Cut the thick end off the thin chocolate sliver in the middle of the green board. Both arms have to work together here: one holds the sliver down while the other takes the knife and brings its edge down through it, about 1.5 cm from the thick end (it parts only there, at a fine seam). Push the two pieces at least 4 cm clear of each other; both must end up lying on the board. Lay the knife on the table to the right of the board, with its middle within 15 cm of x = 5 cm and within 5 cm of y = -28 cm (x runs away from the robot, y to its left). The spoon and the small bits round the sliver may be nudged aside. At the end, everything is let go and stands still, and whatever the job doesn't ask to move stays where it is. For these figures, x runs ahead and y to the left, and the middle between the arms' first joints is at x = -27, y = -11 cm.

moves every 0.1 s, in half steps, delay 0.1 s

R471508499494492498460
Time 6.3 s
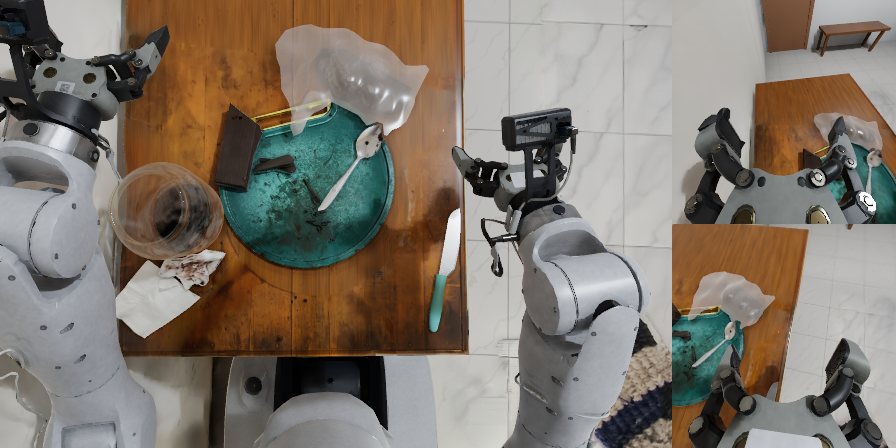C587 R556649290485555582598501518121e570648168 L438614314512527596599501487121e425641187

R442518498487482496460
R431518498485478493460
R433516499485482493460
R429518498484482492460
R429518498484482492467
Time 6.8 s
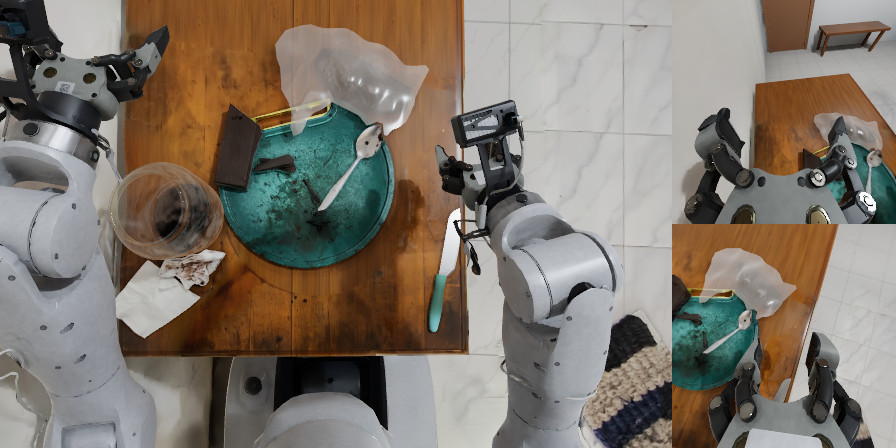C587 R539655288476569569594499534042e569647176 L438614314512527596599501487121e425641187

R432518496484486492483
R430518494482486492494e493494553
R433516493482488492500e497492554
R437518494480490489500
R434520491478490489500
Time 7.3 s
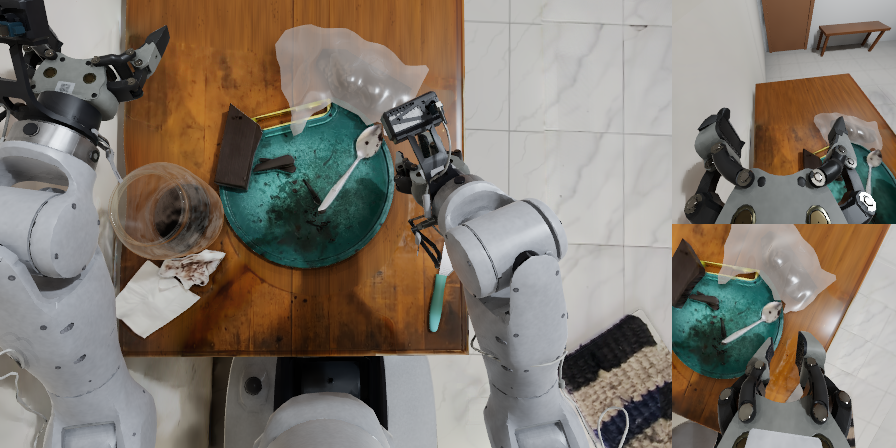C587 R521661285474581552590501544031e572643193 L438614314512527596599501487121e425641187

R437514492480492491500
R466520495481492481500e606412632
R458522494479492480500
R468516502485494482500
R458514499482496484500e493422592
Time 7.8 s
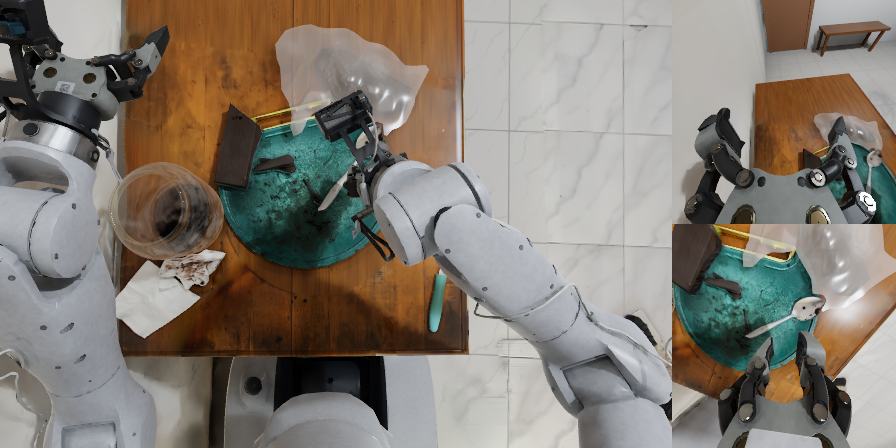C587 R509666282480591535587501549031e581629215 L438614314512527596599501487121e425641187

R445520488476496484500e470412597
R460508499485496487500
R462506500485498487500
R458514488479500487500
R456512492483500488500
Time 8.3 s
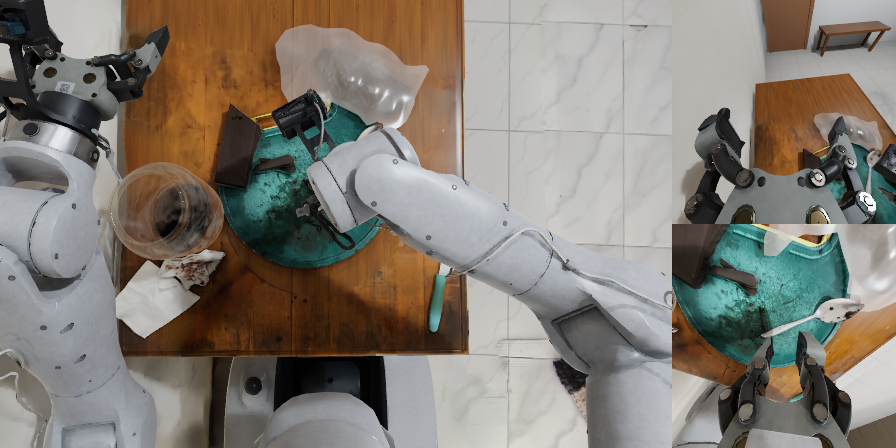C587 R497670278490598515586501551031e574615231 L438614314512527596599501487121e425641187

R475506498492500493500
R480504498494500494500
R479508493490500492500e468466521
R478506495490500492500e466464520
R487502502494500494500
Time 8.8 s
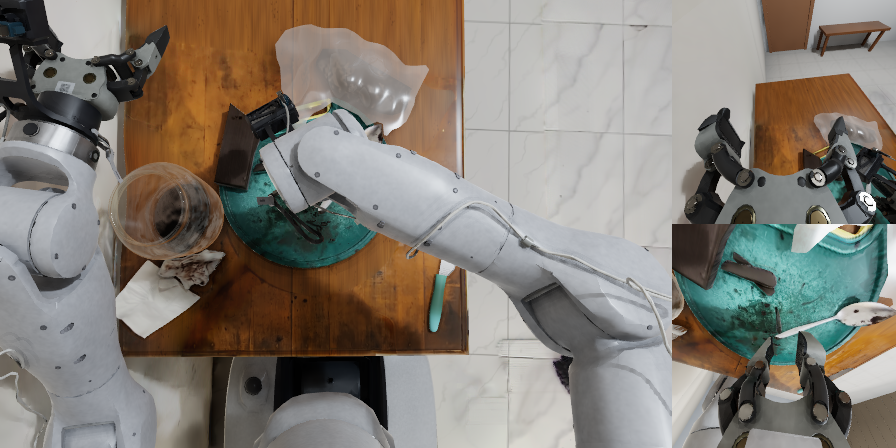C587 R491673276496600506586501551031e564608237 L438614314512527596599501487121e425641187

R487502500495500496500
R487504496495500496500
R487506494495500496500e477470511
R487504496495500496500e477464513
R496500505
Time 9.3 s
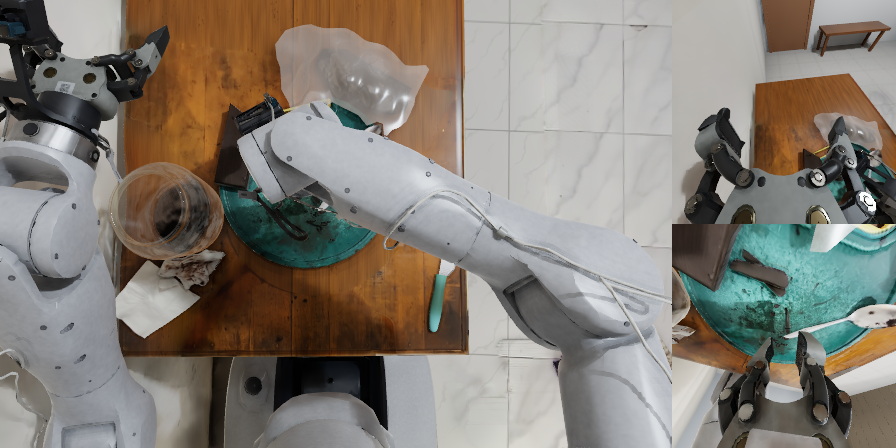C587 R488674275499600500586501550031e558603239 L438614314512527596599501487121e425641187

R497500503
hold
hold
hold
R501520503498498499487
R501536503498496499487
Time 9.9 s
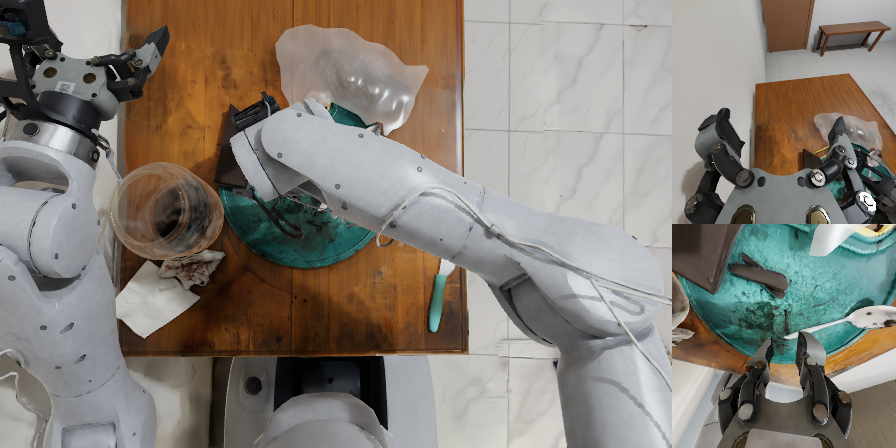C587 R487675275500600501586500550026e557602239 L438614314512527596599501487121e425641187

R503534499498496499492
R501528498e495490503
R500526500500496500500e496484505
R505520504503496497500
R502516501
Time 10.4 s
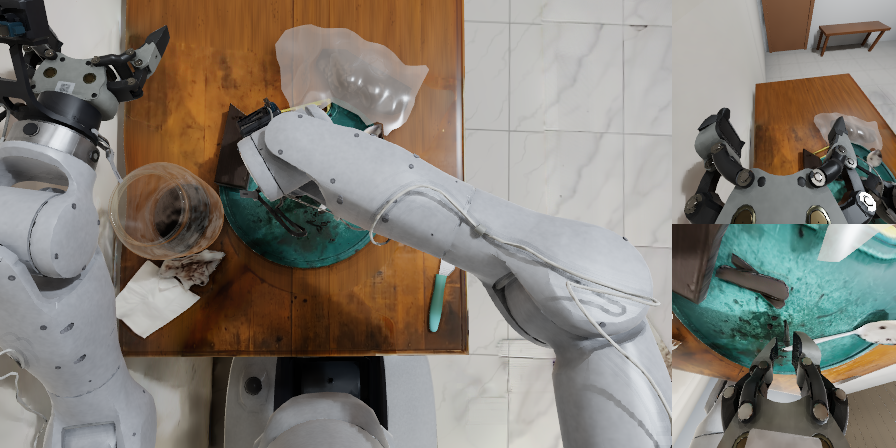C587 R488682275500600500585500552019e555602239 L438614314512527596599501487121e425641187

R500516500
R500512500500496500500
R501512498e496488505
R501514498e494486504
R505512504
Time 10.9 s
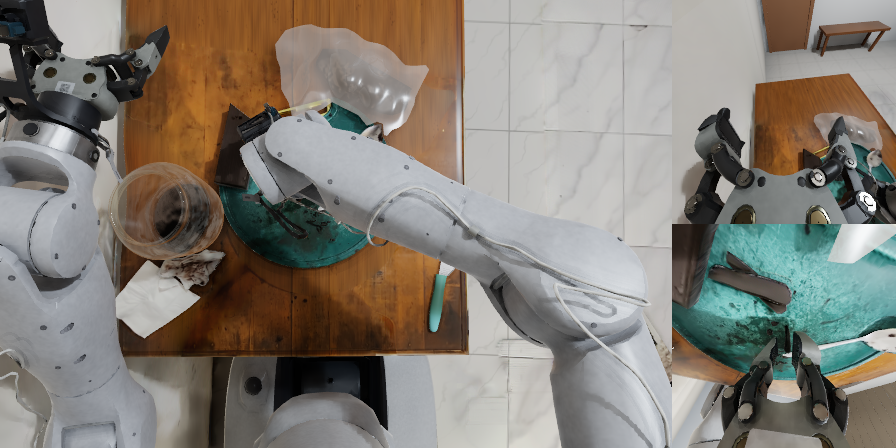C587 R488686275500600500585500553019e555602239 L438614314512527596599501487121e425641187

R501506503
hold
hold
hold
hold
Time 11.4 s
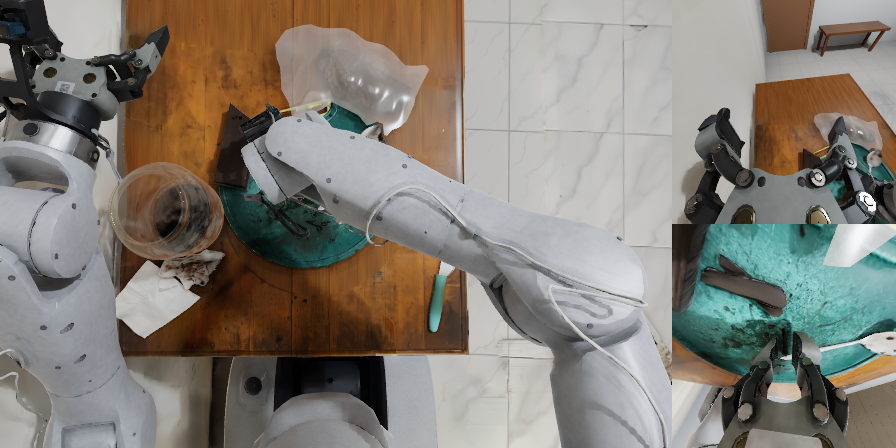C587 R488686275500600501585499553019e554601239 L438614314512527596599501487121e425641187

R498502499498500499487
R498500499498500499487
R501500498500500500494
hold
hold
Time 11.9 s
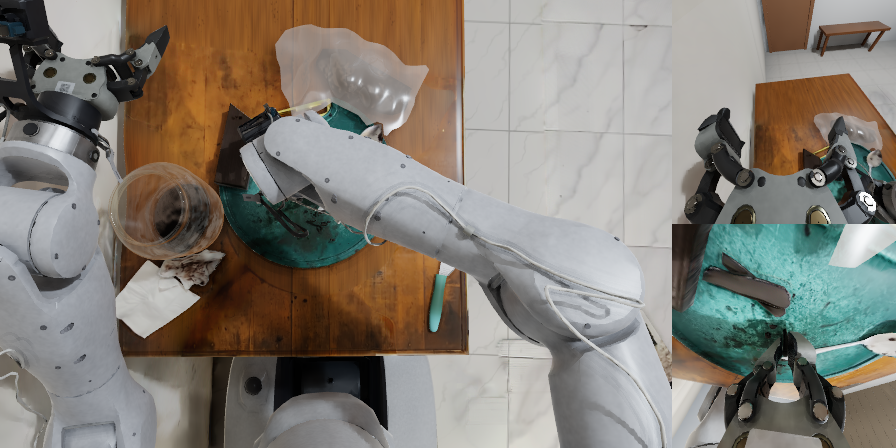C587 R488686275500600500584500554007e554601239 L438614314512527596599501487121e425641187

hold
R503484505500496500500
R501468509500490500500
R501470515500476500500
R501482515499466502500
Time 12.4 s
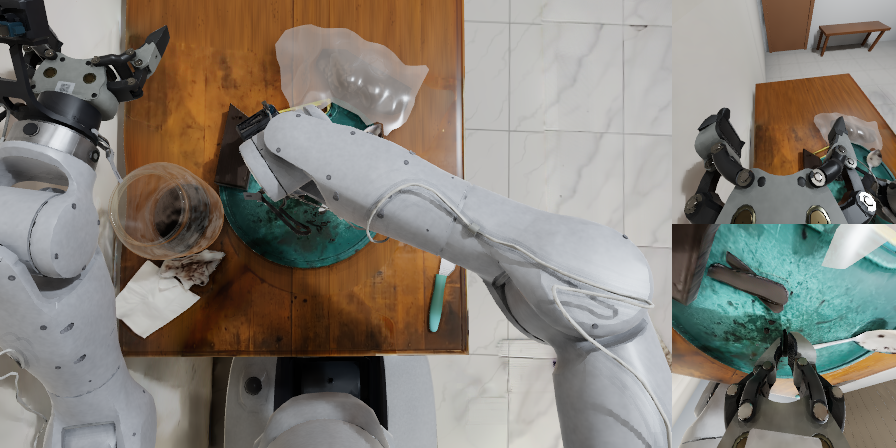C587 R488682276500600499579500561007e554599240 L438614314512527596599501487121e425641187

R504494518502462501500
R506496521502462501500e489474507
R504498525500464500500e485474506
R507496530503464499500
R505500529503462499500
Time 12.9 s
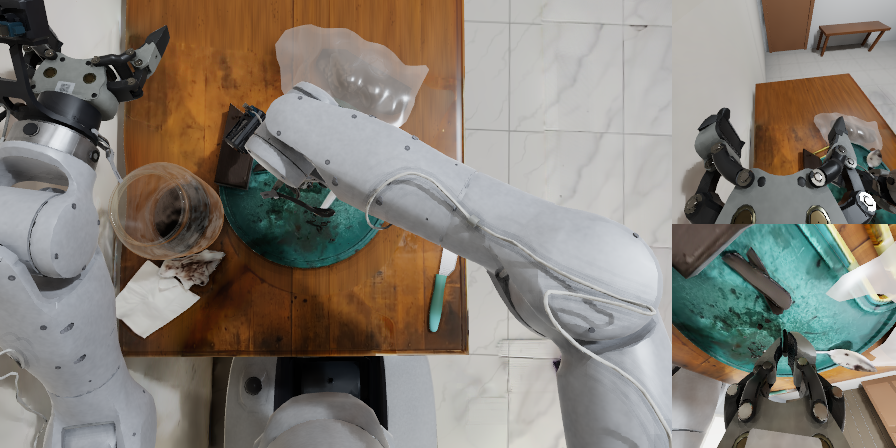C587 R489682282499600500551501586007e552594241 L438614314512527596599501487121e425641187

R503502528501462498500
R502506526500466500500
R501506522502470501500
R503506516502478501500
R501508509500484500500
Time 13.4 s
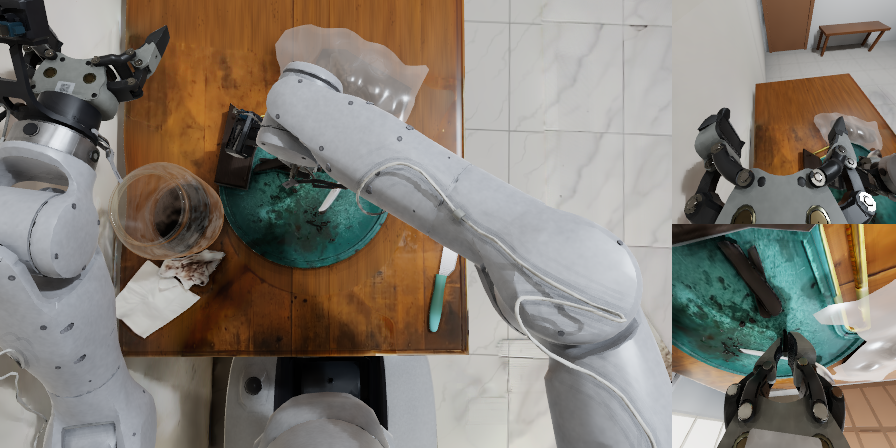C587 R490683287500600500527500596007e548594241 L438614314512527596599501487121e425641187

R500510506500486500500
R498512506500488500500
R500512506500488500500
R501510504500490500500
R500506500
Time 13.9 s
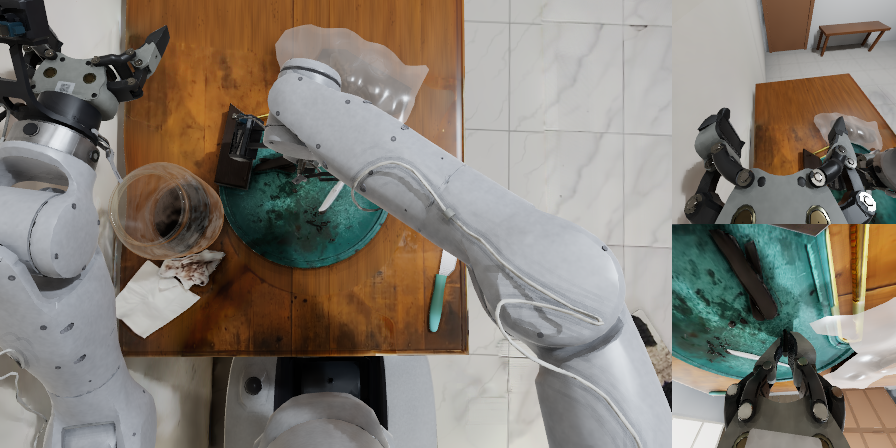C587 R491686289500600500518500598007e546595240 L438614314512527596599501487121e425641187

hold
hold
hold
hold
R498500499500498500511
R498500499500500500511
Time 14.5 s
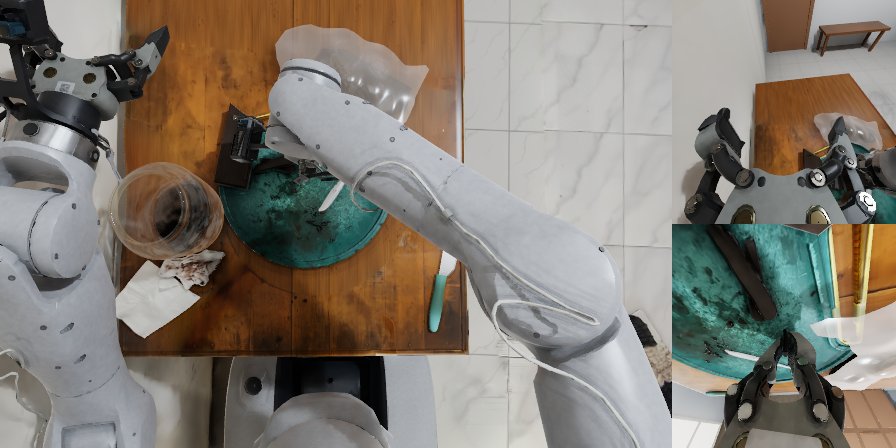C587 R491686289500600500517500599009e546595240 L438614314512527596599501487121e425641187

R498500499500500500508
hold
hold
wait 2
R500480500
R500460500
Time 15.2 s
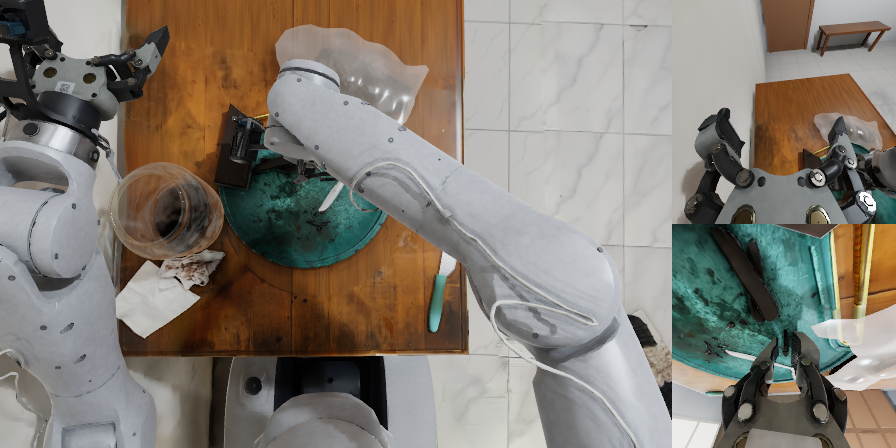C587 R490685288500600500516500599017e547594240 L438614314512527596599501487121e425641187

R504452499500484500523
R510458495500468500523
R516470489500468500514 L522518490493504502460
R522478484502474501500 L545536483489506503460
R525482481502476501500 L559544480487508502460
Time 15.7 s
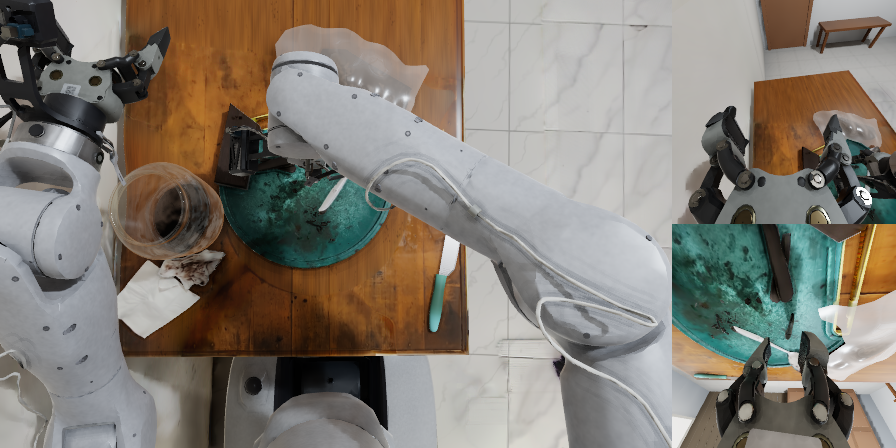C587 R492677286500600500496500600039e553589242 L442618312514530594599502485090e426641187

R517488487500484500500 L541530484489506501460
R520488484500484500500 L539530485489506501460
R527486475500478500500e539472504 L546538482487506502460
R533484469500474500500e546468502 L558548477484508503460
R525488483501484498500 L539530485491506501466
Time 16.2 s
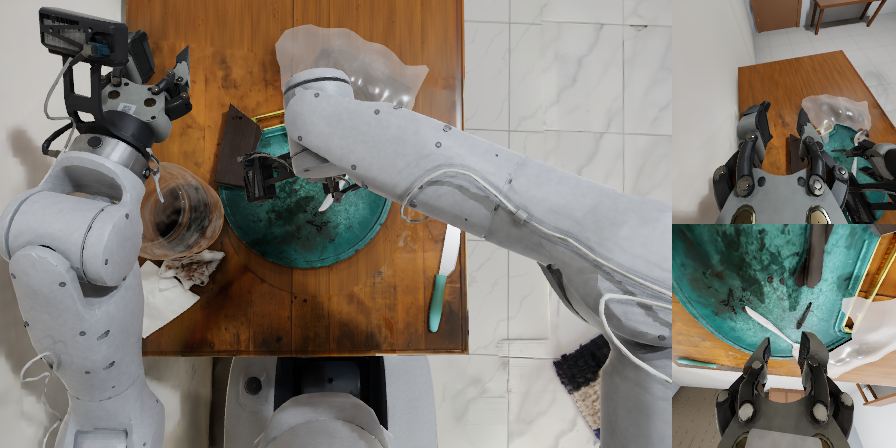C587 R498673280499600500477500597039e562584243 L453628308518542589598502479019e428642185

R527492477501484498500 L538530487489506501481
R534490467500478500500 L545542483484506503500
R541490459500474500500 L556550478484508503500
R529492476500484500500 L536530487491506501500
R530494472500484500500 L534536486487506502500
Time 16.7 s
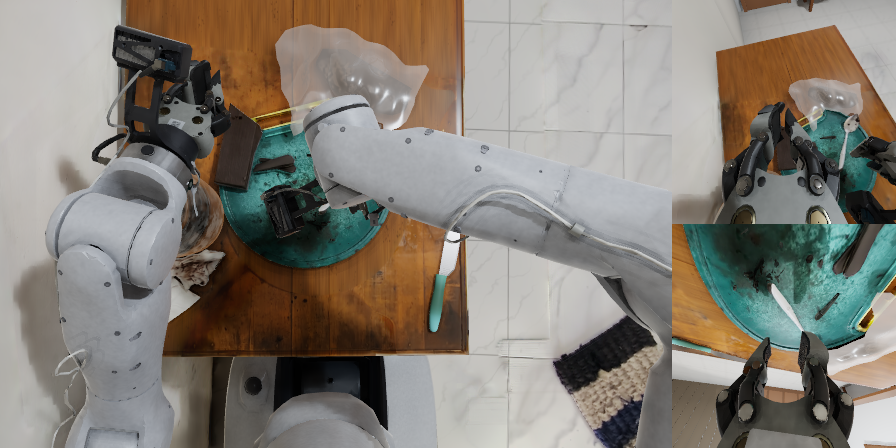C587 R505671272500600500460500592039e573580242 L464637304522552582596501473000e431642185

R537492464500478500500 L544546483482508503500
R545492454498476499500 L555552480482510503500
R530494472500484500500 L533532488489506503500
R531496470500484500500 L532534487487508502500
R540496461500478500500 L539544485482510503500
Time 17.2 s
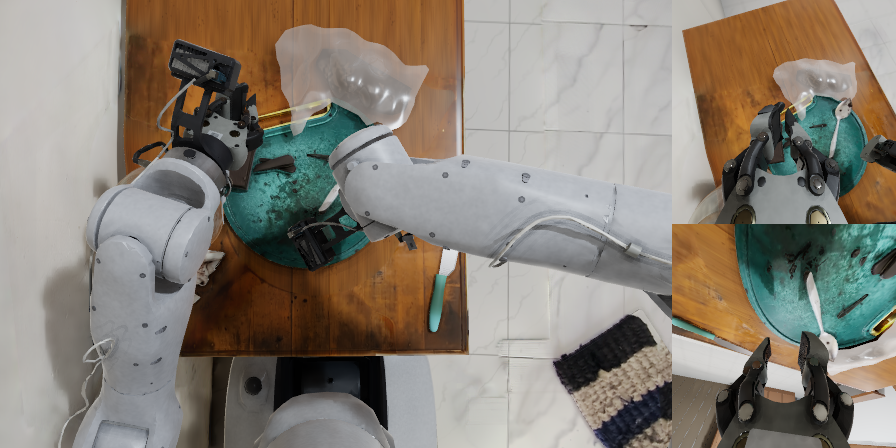C587 R514670263500600500444500583039e583578240 L473648299526564573594499466000e434642186

R548498451498476499500 L551556481480512504500
R532498468498486499500 L533534488487506502500
R532498466500484500500 L531536489485508501500
R543498459502476501500e543478478 L536550487480510504500
R549500449497474501500e546476475 L541556484477512505500
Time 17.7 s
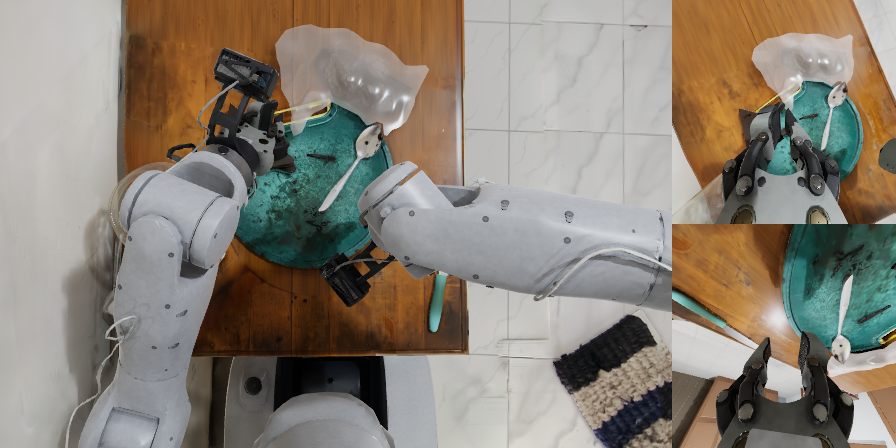C587 R522670254499600500431499572039e593577236 L481659296529574561592496460000e436641190

R552498452498472499500 L539558483477514505500e503492530
R555500449500472500500 L534560486475514504500e499490535
R544502456500478500500 L523552489479510506500
R540504456498478499500e532480475 L518554491486508504500
R539504458498474499500e528474478 L522560490487508502500
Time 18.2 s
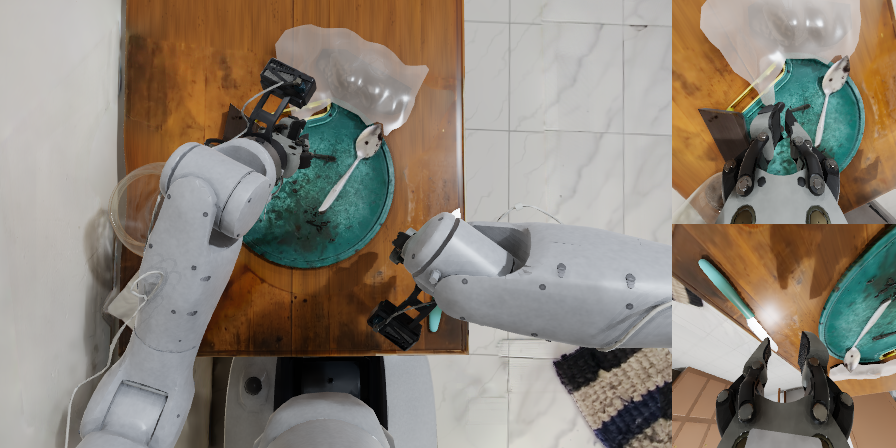C587 R533671243499600500416499554039e603575229 L489673293531585543588492452000e438640196

R541502465501476498500 L518560489489506503500
R524502478500488500500 L512532496494502500500
R521504480498486499500e509476490 L507512498e487496508
R526504479500480500500e505466491 L504500501e482496509
R525502481500482500500
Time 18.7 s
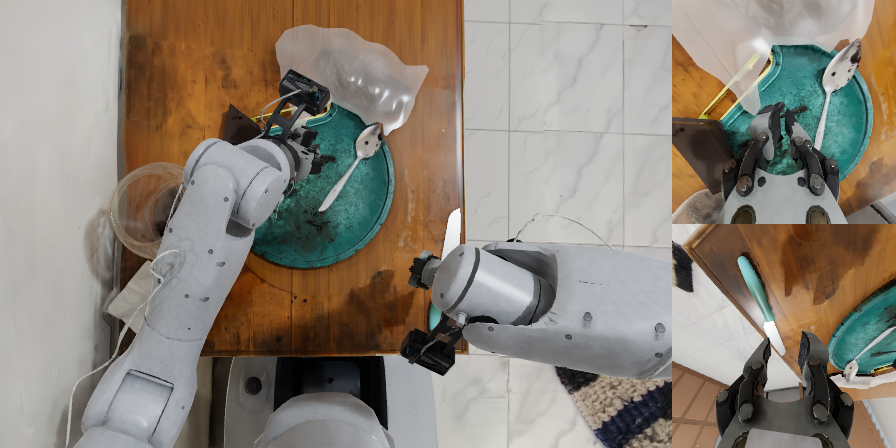C587 R540672236500600500407500538039e608570225 L491681291532587538586489451000e438639198

R518502483500486500500
R512502489500492500500
R512502489500490500500e488466504
R513504492500488500500e483456507
R514502496501486498500 Le485496506
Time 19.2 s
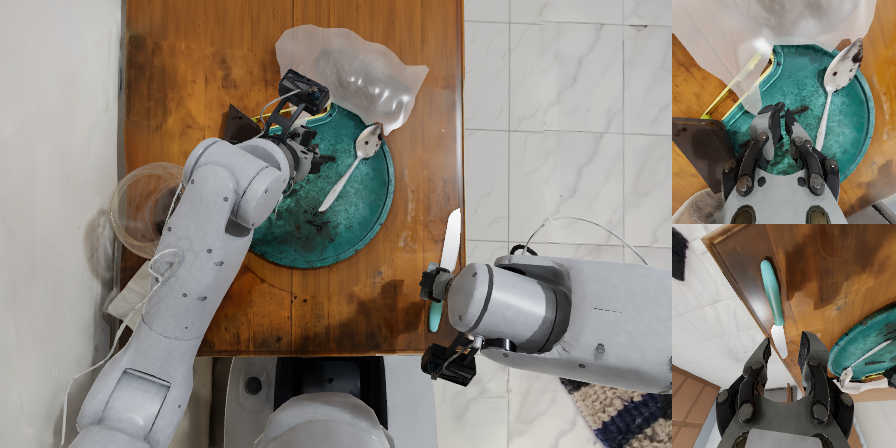C587 R544673233500600500404500526039e608564224 L491681291532587538587489451000e436639198

R510504495501486498500 Le483496507
R509504490500486500500e483468507
R508504490500488500500e476460509
R506500500501494498500
hold
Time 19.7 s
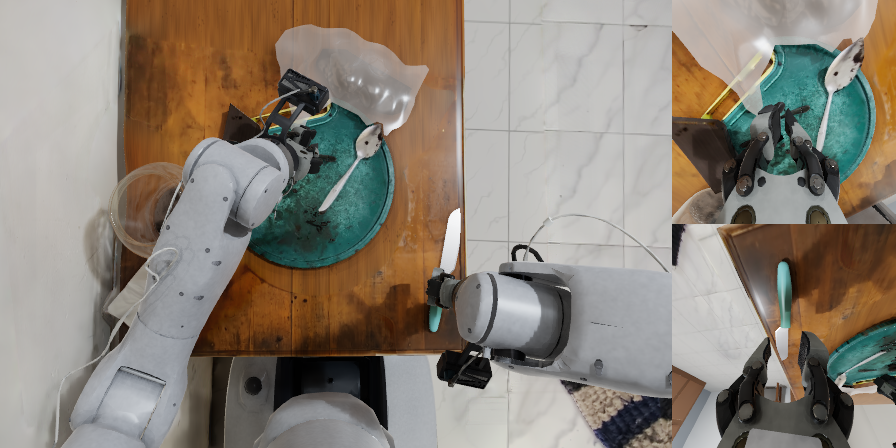C587 R546674232500600500402500518039e605558225 L491681292532587538587490451000e435638199

hold
hold
hold
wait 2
R501522498 L502510501
R501538496500502500500 L504518501
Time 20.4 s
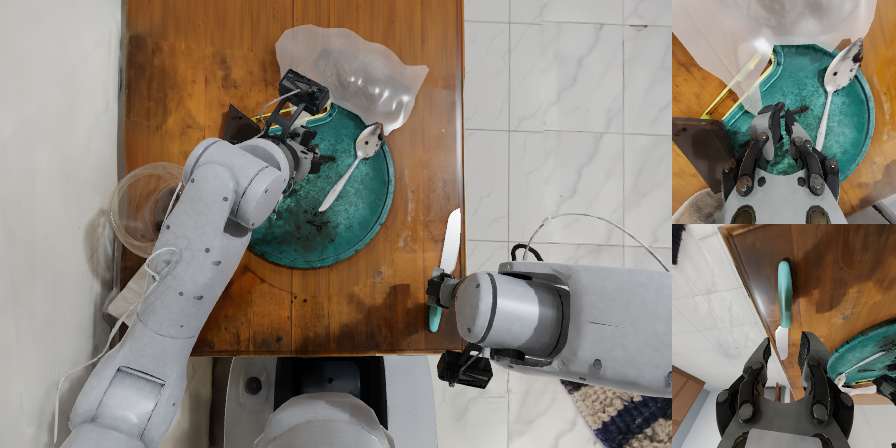C587 R546675232500600500402500518039e603558227 L491681292532587538587490451000e435638199

R503536492 L503516499
R500530494e465492524 L503510497
R501528496500502500500e458486526 L503506499
R506524502 L503506499e490498505
R504520499 L503504499e488498504
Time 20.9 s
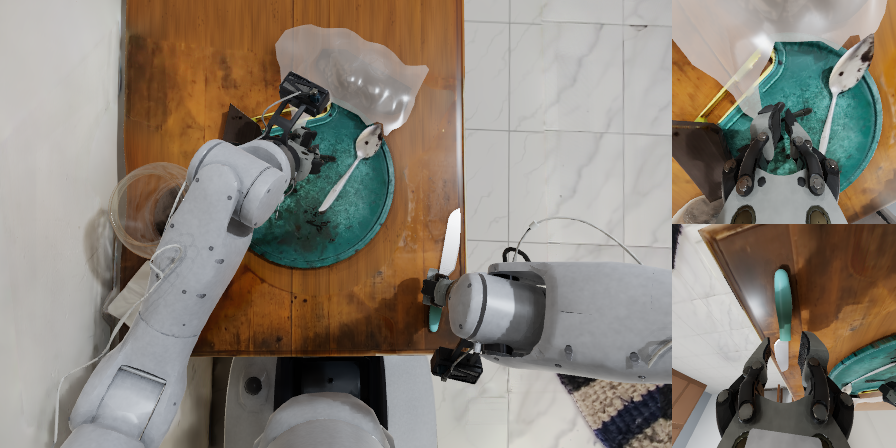C587 R546683231500600500402500520039e598560231 L492684292532587538587489451000e435638199

R501518498 L498504499
R501512498e482498511
R500512500e480494510 L500504500
R504512501 L500508500
R502514501 L501510498
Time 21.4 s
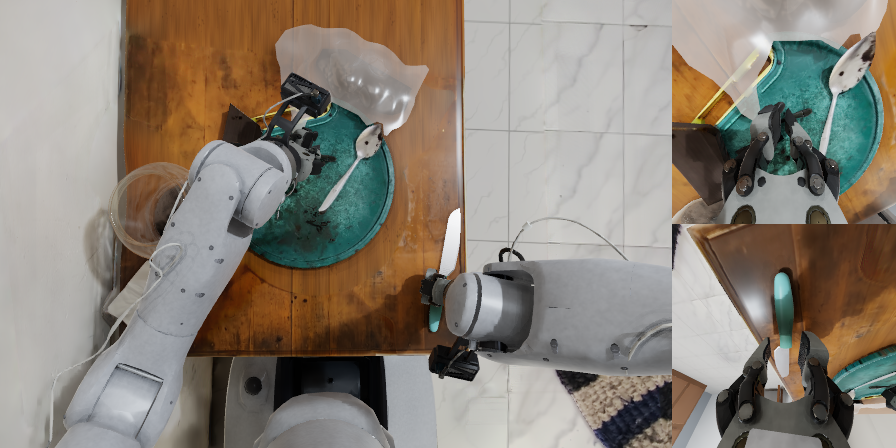C587 R546686231500600500402500520039e595560233 L492685292532587538587490451000e433638199

R500510500 L501506498
R500506500
Le491498503
Le491498503
hold
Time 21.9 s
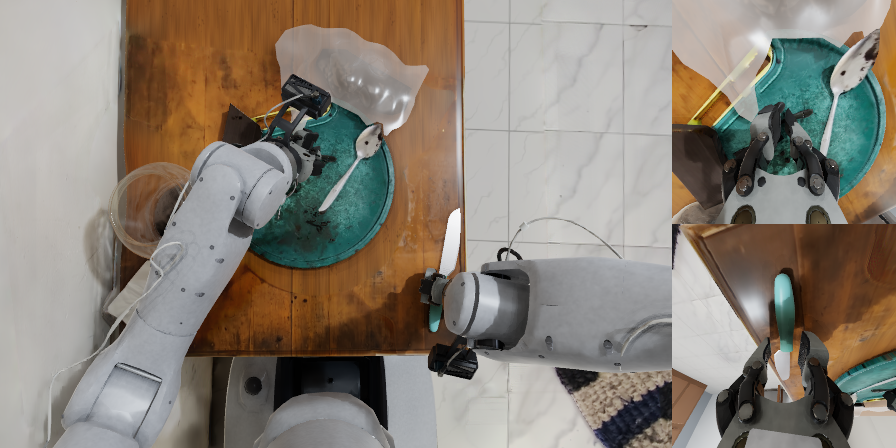C587 R546688231500600499402500520039e594562234 L492686292532587538586490451000e433638200

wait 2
L500502500
L500506500
L500504500
L501504498
L499504497
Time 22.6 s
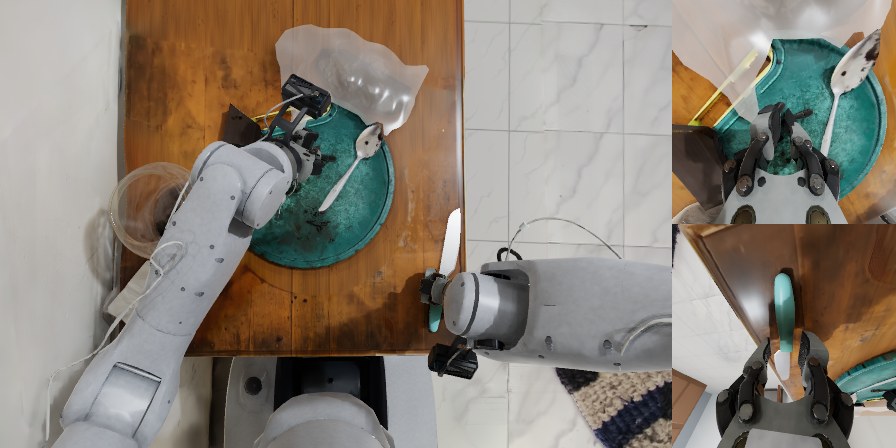C587 R546688231500600500402500520039e594562234 L492686292532587538587490451000e433638200

L499504497
L501504498
L501504498
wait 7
R500500500500502500461
R500500500500502500461
R500500500500500500474
R500498500500500500483
R500498500500500500483
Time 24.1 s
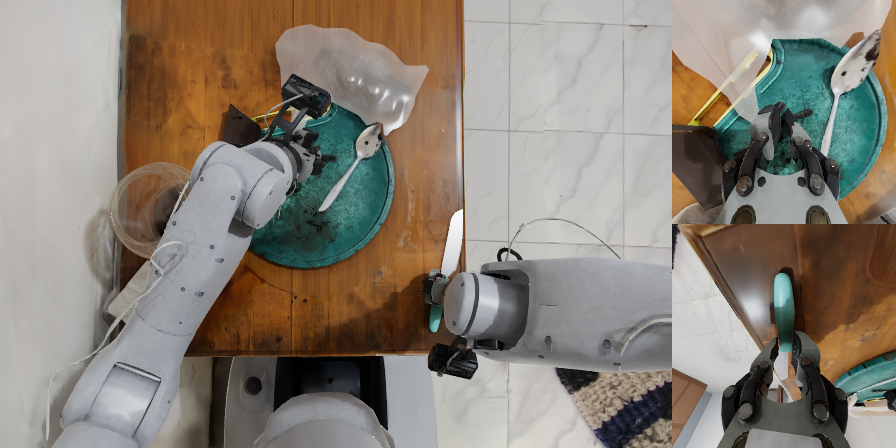C587 R546688231500600500402500520018e595560232 L492686292532587538587490451000e433638200

R500500500500500500483
R500474500
R500450500
R494442504502502513490
R489446509502506526490
R484454511501510534490
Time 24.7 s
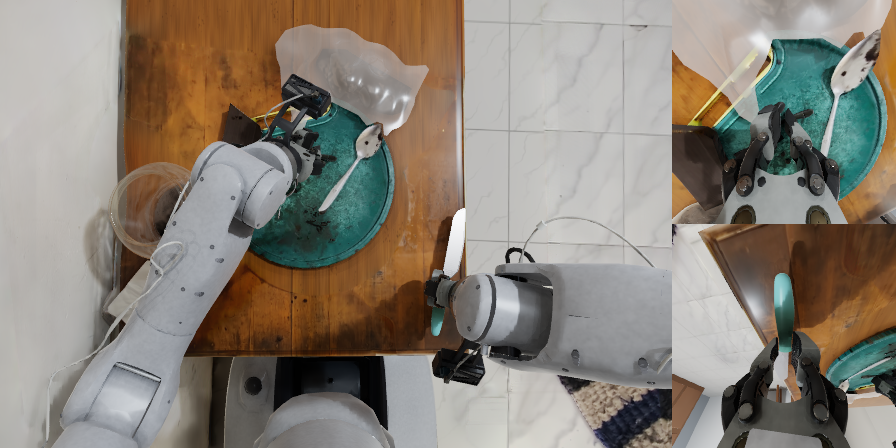C587 R544678231491600500403491521018e601555227 L492686292532587538587490451000e433638200

R477458518503510537490
R470462522501510534490
R463466523501510534490
R457472528503508535490
R454476531503508535490
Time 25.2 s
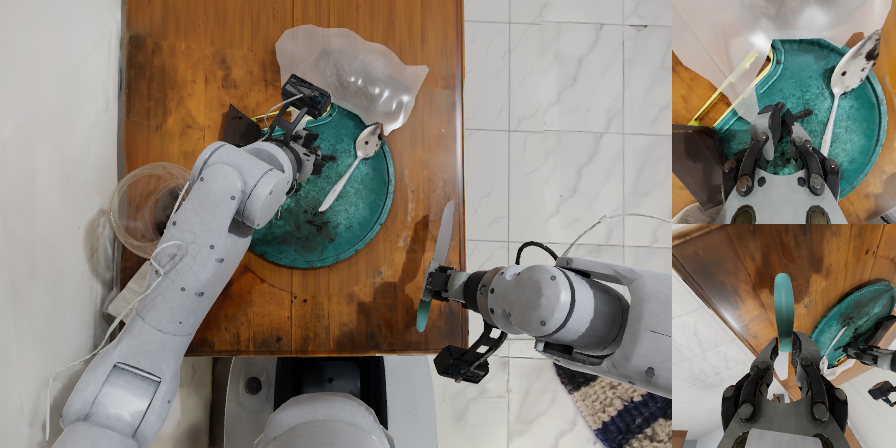C587 R535669236459591503413460528018e612555216 L492686292532587538587490451000e433638200

R449478532501508536490
R447482533501508536490
R443488534501510534490
R441490533501508534490
R437494530501508536490
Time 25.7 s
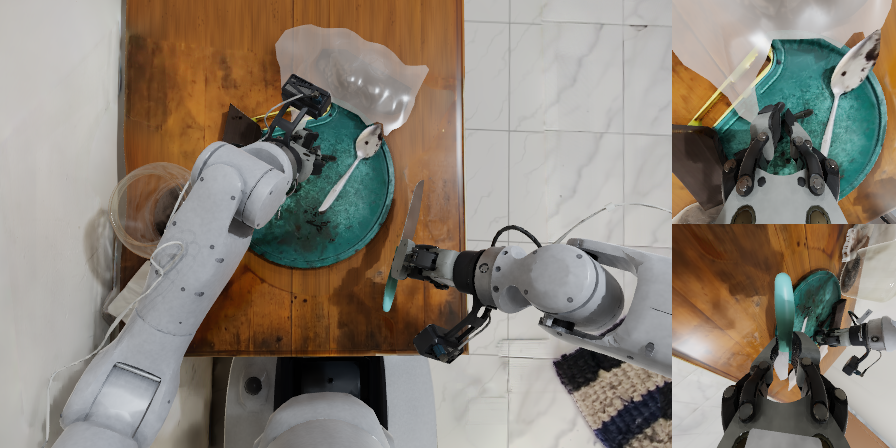C587 R520663245432573508432434532018e615563216 L492686292532587538587490451000e433638200

R439500530499508534490
R438504528499506534490
R436506527499506534490
R437512524499506534490
R438514522499506535490e473576525
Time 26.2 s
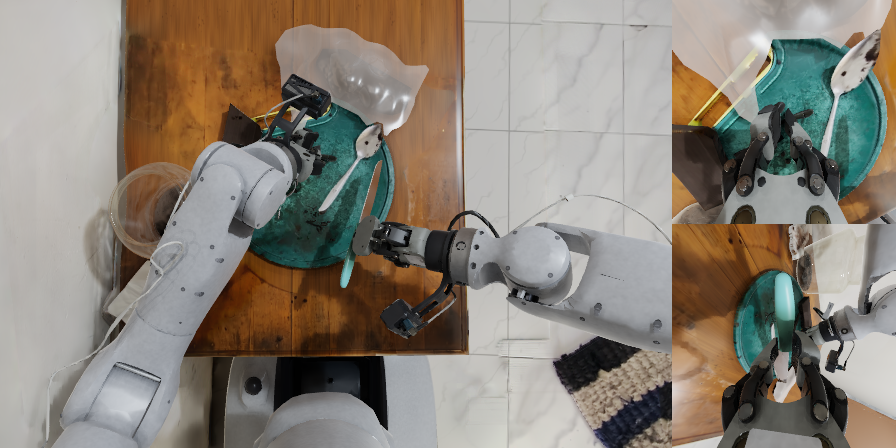C587 R504662254413548515460415535018e611576223 L492686292532587538587490451000e433638200

R445518520499506534490e472578520
R455518517499506529490
R466516508498504518490
R472516503498502512490
R475514504499500508490
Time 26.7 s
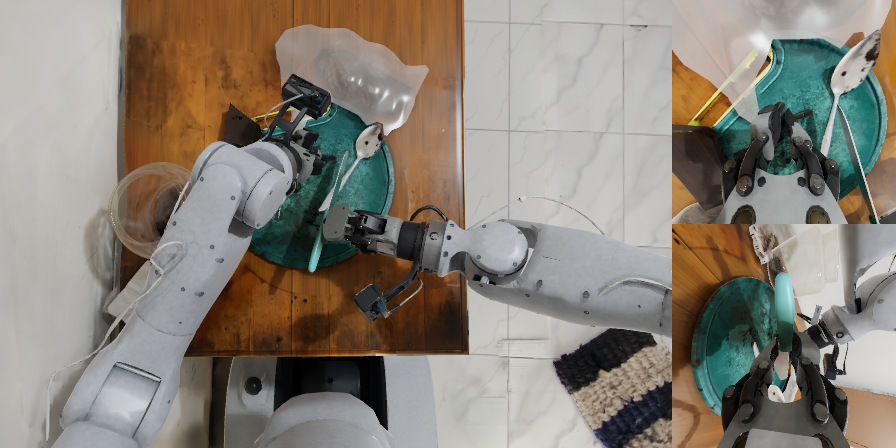C587 R493666258406527519481409536018e604590227 L492686292532587538587490451000e433638200

R478514503500500506490
R482508504500500506490
R485508501
R486506504501502504490
R484506503
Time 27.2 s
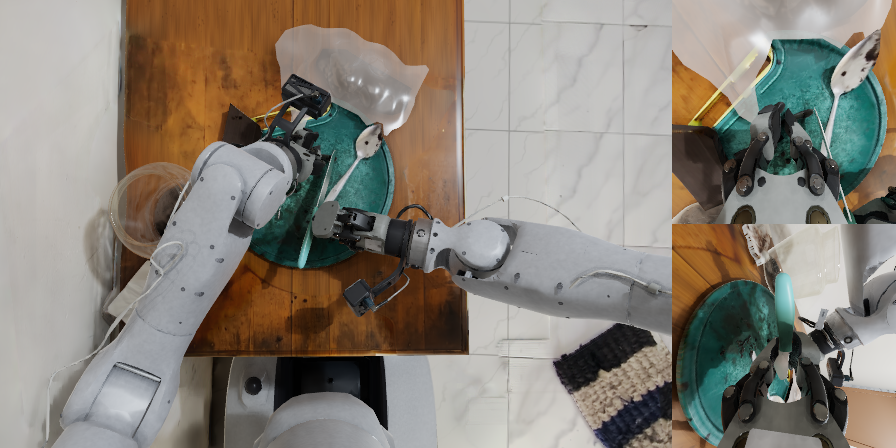C587 R489668259405523520486408536018e600594229 L492686292532587538587490451000e433638200

R487508502501500504490
R489504503
R494502500
hold
hold
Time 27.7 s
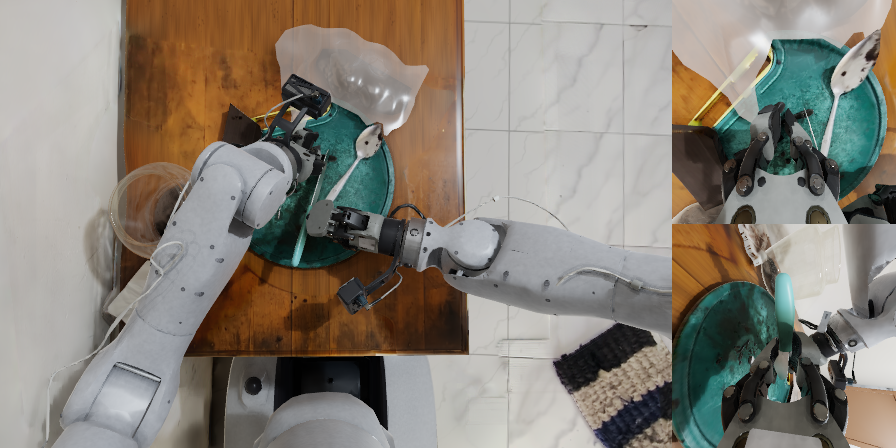C587 R487668260404521520487407536018e598596230 L492686292532587538587490451000e433638200

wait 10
R501504503
R501508503
R503510503
R501508503
R501508503
R501508503
R501510503
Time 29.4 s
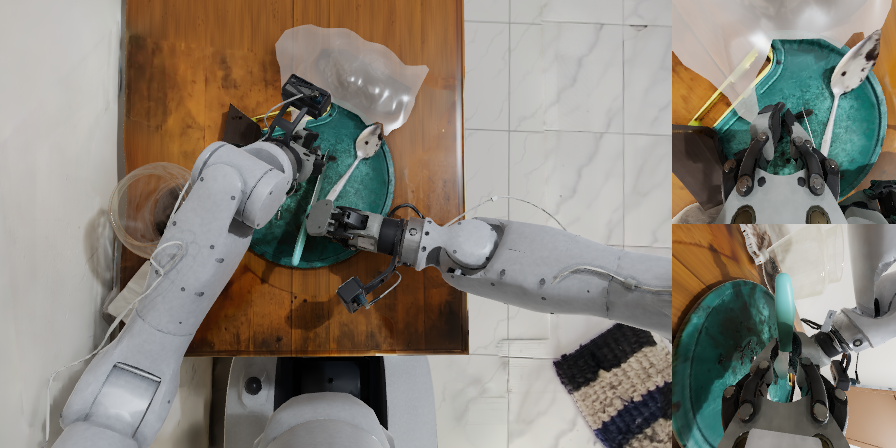C587 R488671260404521520487407536018e597598230 L492686292532587538587490451000e433638200

R502510501
R500510500
R500510500
R502506501
R504506501
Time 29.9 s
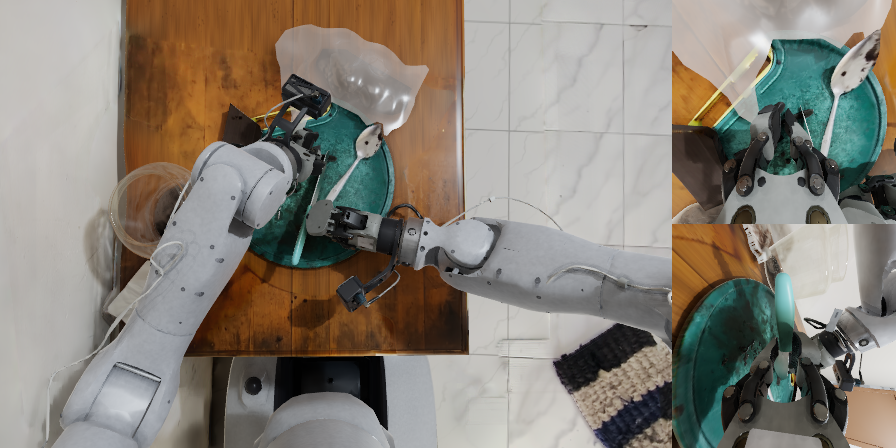C587 R487672260404520520488407536018e597599230 L492686292532587538587490451000e433638200

R504504499
R506502500
R508502501
R508502501
R509502499
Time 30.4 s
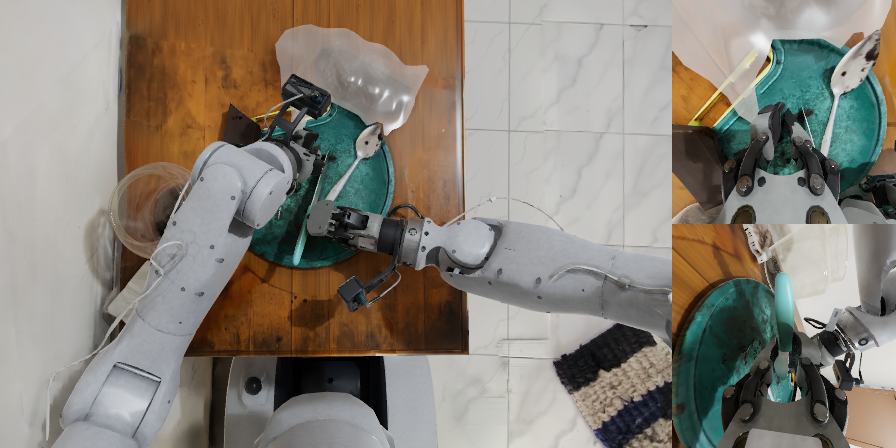C587 R488672260404520520488407536017e597599230 L492686292532587538587490451000e433638200

R509502499
R511502499
R511502499
R508502501
R504502499
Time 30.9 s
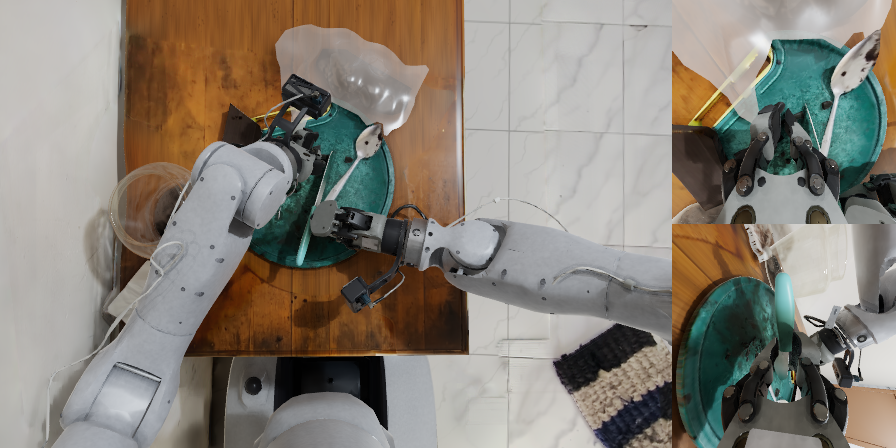C587 R489672260404521520488407536017e599598229 L492686292532587538587490451000e433638200

hold
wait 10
R517498499 L499498497
R530498499 L499492497
R527498502 L499492497
R520496502 L499488502
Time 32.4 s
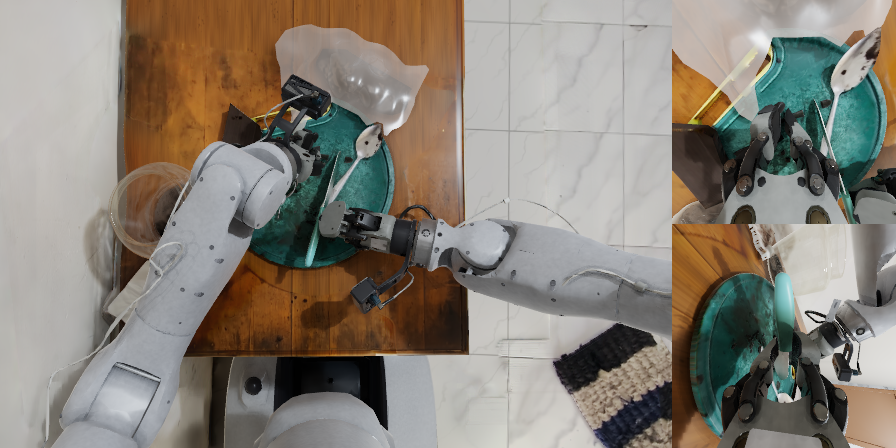C587 R494672260404521520487408536018e601597228 L492686291532587537587490451000e432638200

R519496500 L501486503
R517496499 L501484503
R509498499 L501488503
R506498500 L501488504e486494510
R509496499 L501488504e484494511
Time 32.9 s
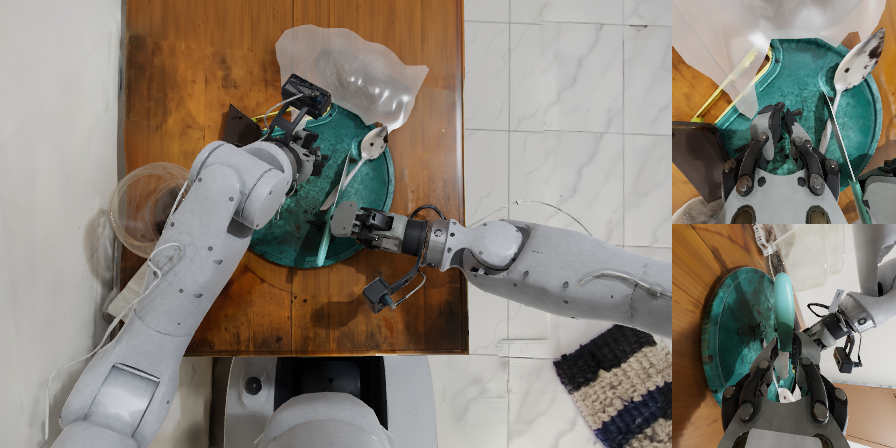C587 R497672259404521520487408536018e603596226 L492684291532587537587489451000e432638200

R513496500 L499486504
R515498499 L501486503
R509498499 L501488503
L501492503
L501492503
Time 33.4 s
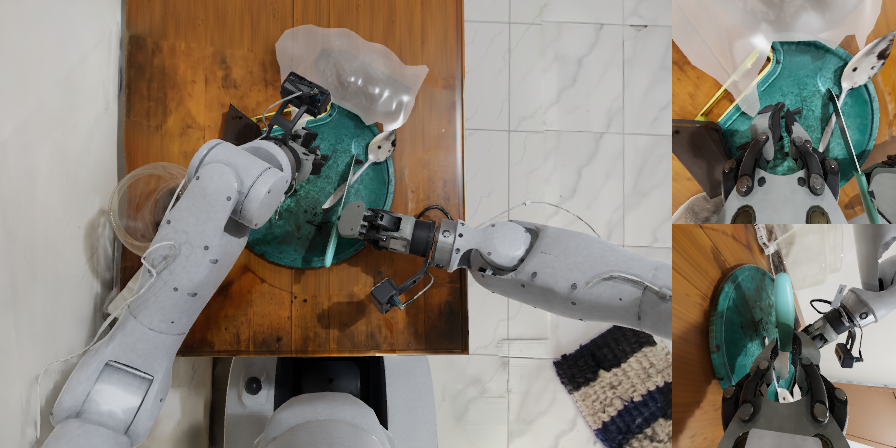C587 R500672259404521520487408536018e604596225 L492683291532587537587490451000e430637201

L501494503
L501494503
L501494503
L501494503
hold
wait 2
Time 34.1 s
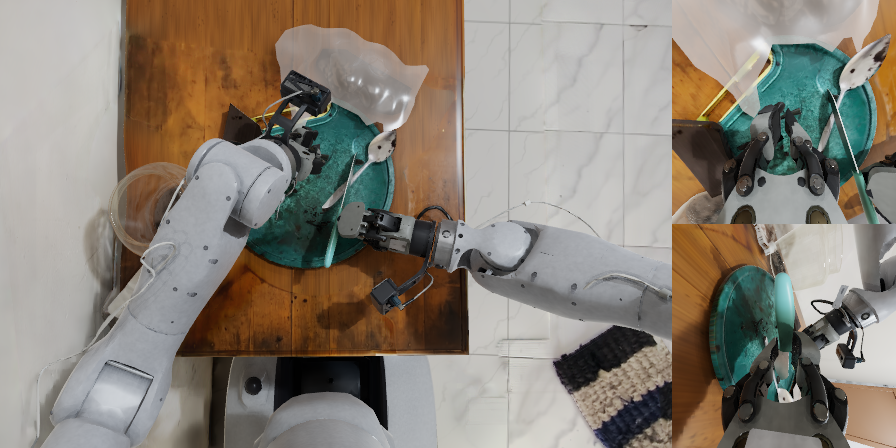C587 R500671259404521520487408536018e605594225 L492682291532587538586490451000e430637201

hold
R495480503
R492460504
R503458499498498487490
R513466494499494472490
R521470494501492466490
R525476496501492466490
